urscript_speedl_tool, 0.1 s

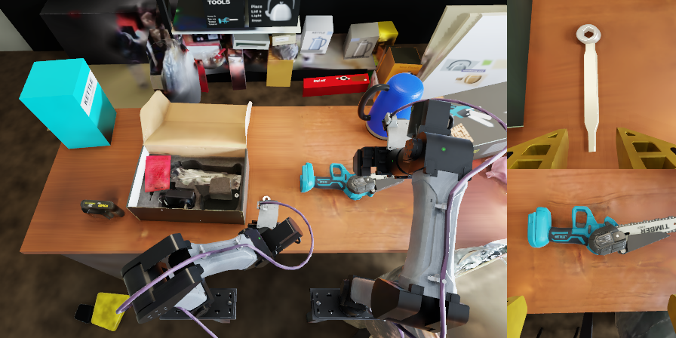R 292 618 358, 0 89 45, 100 2 -2, 93. L 17 877 300, 3 76 65, 100 3 -8, 28. Camera 923, -2 87 49, 100 2 0

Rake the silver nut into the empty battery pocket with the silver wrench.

speedl(in_tool([0.000, 0.000, 0.000, 0.00, 0.00, 0.00]), a=5) # right
rq_move(0) # right
speedl(in_tool([0.000, 0.000, 0.000, -0.01, -0.02, -0.02]), a=5) # left
rq_move(180) # left
